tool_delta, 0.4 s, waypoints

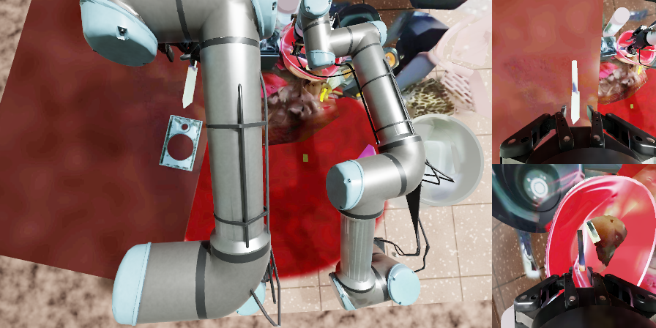R 224 804 533, 11 96 25, -33 28 -90, 35. L -153 505 298, -1 100 -1, 99 1 -16, 50. Camera 896, 1 100 6, 100 -1 0

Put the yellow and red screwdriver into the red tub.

R548532315500500499499
